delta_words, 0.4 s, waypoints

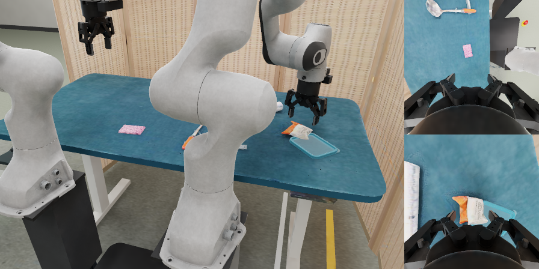R 362 514 1010, 0 100 0, 72 0 -69, 85. L -341 271 1043, -2 100 -1, -38 -1 -93, 85. Camera 576, 0 50 87, 100 0 0

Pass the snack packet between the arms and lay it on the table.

R left 4 down 47 near 3 tipnear 1 ccw 1
